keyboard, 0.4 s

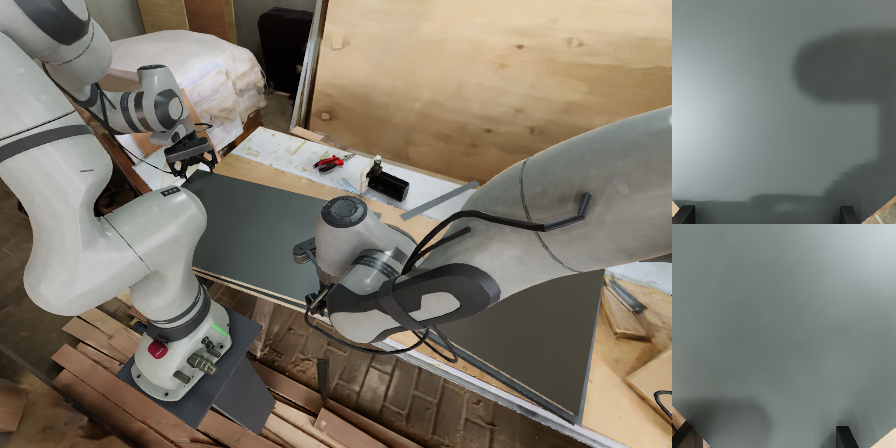R -1 684 337, -3 100 8, 87 -1 50, 76. L -447 683 784, 4 100 -8, -87 -1 -50, 76. Camera 744, 0 76 65, 100 0 0

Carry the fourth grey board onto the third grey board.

R> d26 r16 s1 x40 L> d25 r14 s7 x40
